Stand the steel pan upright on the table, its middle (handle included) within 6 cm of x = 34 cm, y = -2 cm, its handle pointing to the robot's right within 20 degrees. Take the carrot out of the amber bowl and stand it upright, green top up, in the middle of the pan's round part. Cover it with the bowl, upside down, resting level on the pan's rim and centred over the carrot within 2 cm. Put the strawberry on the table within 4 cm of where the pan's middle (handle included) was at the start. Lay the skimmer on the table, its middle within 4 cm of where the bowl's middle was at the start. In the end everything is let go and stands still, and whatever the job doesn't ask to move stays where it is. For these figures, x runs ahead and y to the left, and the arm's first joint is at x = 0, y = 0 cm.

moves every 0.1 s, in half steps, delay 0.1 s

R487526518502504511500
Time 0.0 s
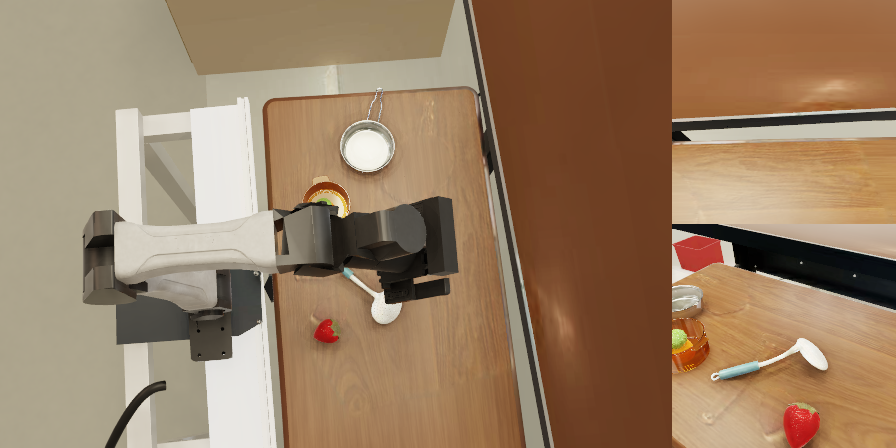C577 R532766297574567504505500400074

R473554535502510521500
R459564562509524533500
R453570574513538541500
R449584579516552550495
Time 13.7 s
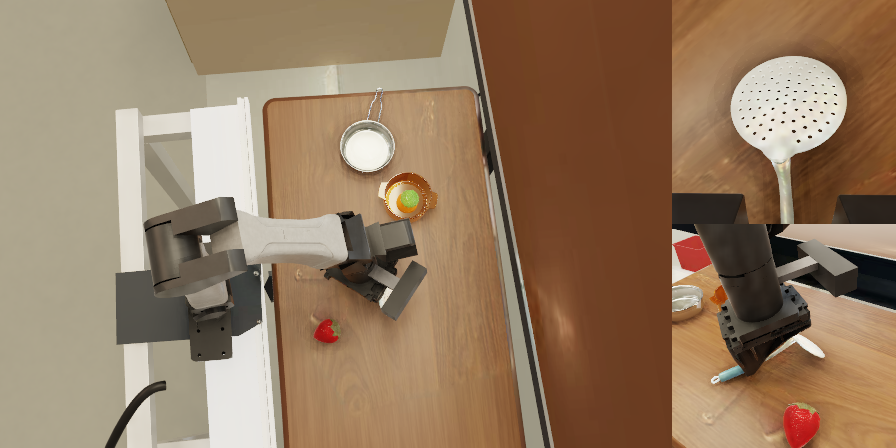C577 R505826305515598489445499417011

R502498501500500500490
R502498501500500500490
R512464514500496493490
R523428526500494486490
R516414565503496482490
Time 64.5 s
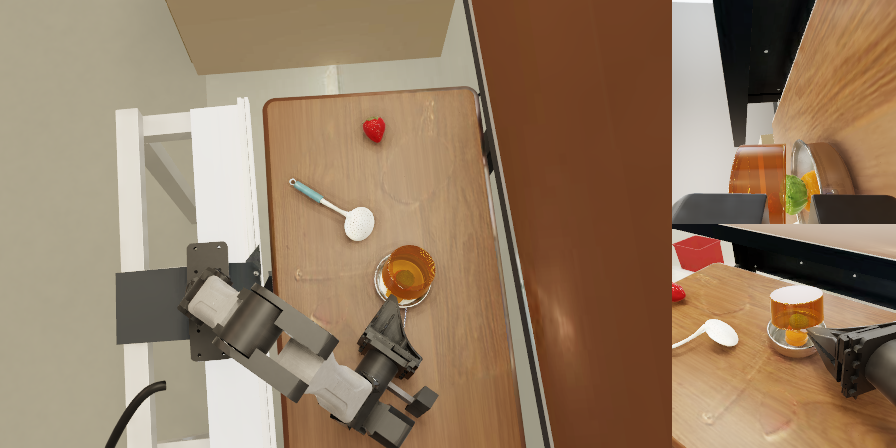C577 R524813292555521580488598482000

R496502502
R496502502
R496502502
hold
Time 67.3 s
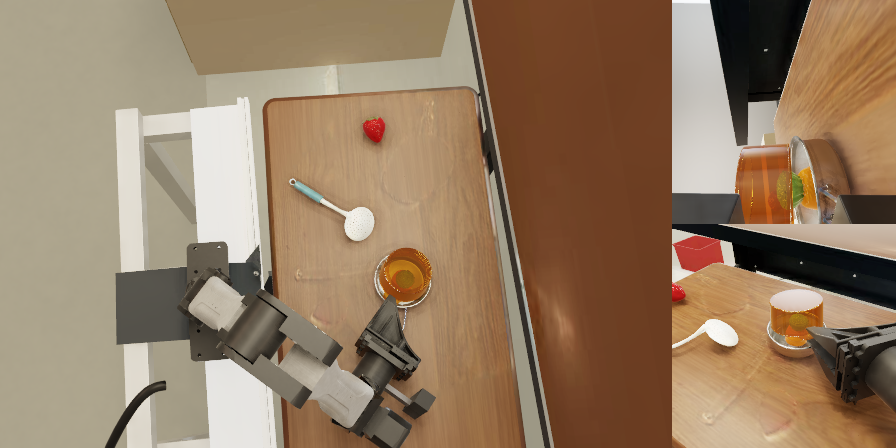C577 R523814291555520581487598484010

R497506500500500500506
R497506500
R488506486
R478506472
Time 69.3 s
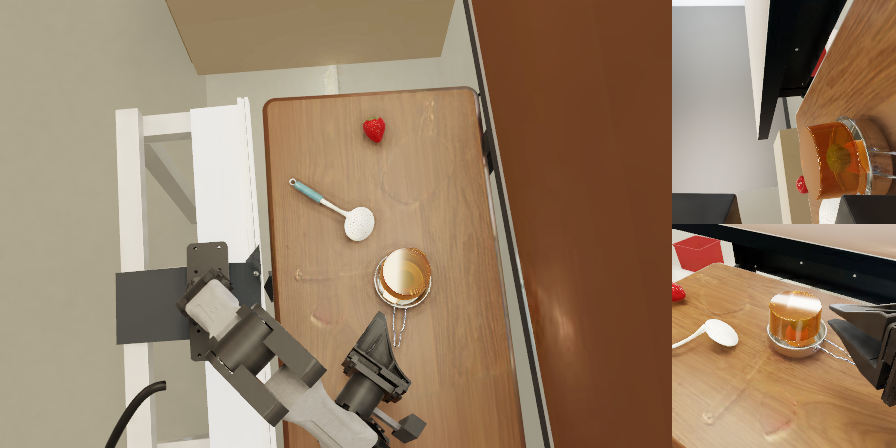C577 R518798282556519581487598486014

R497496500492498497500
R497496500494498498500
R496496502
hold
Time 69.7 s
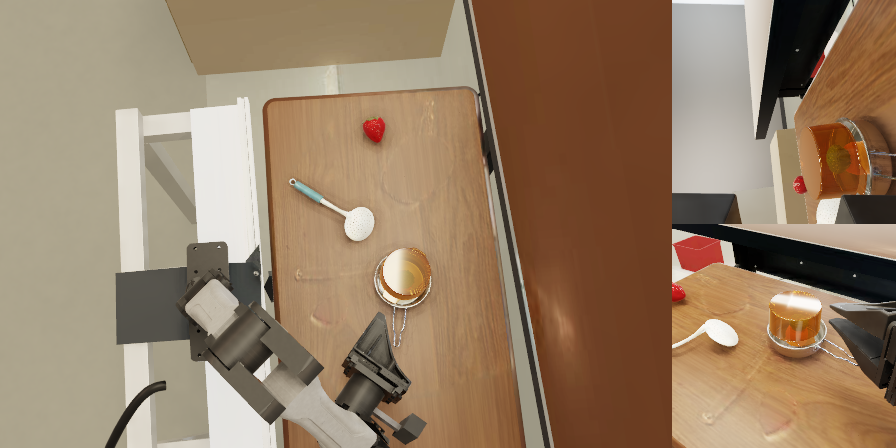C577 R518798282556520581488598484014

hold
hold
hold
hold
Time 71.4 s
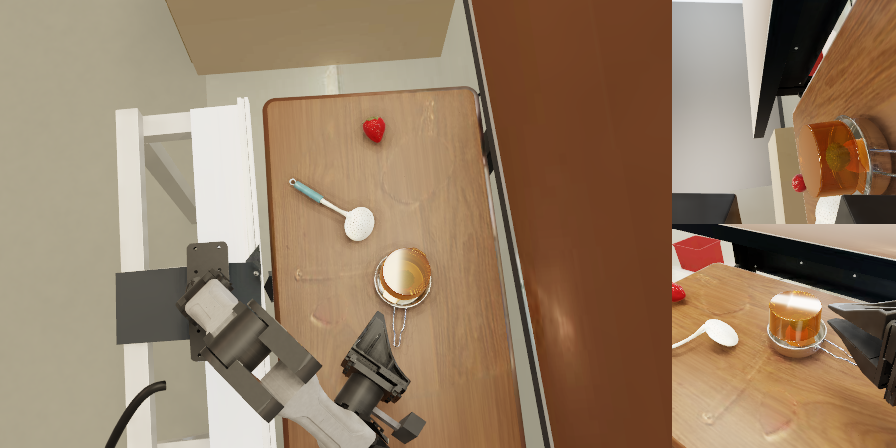C577 R517798282555520581488598483014

hold
hold
hold
hold
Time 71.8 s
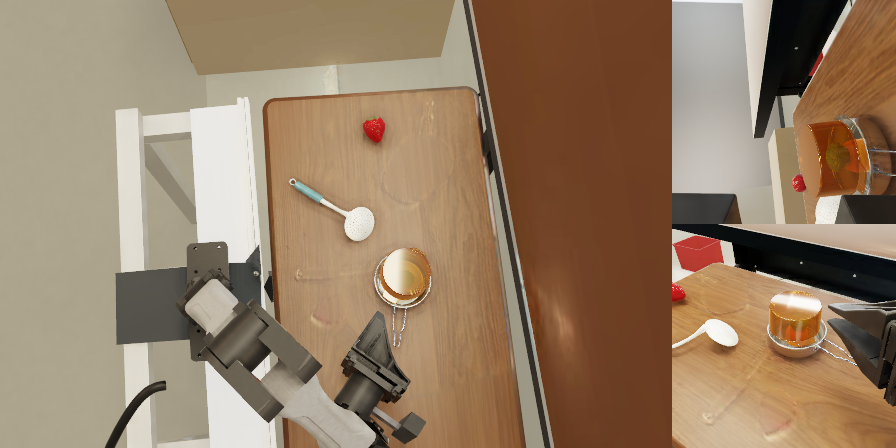C577 R517798282555520581488598483014

hold
hold
hold
hold
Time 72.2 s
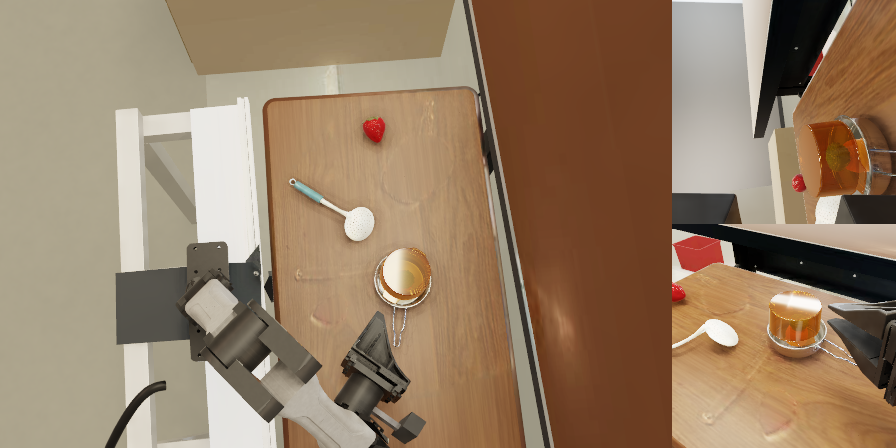C577 R517798282555520581488598483014

done
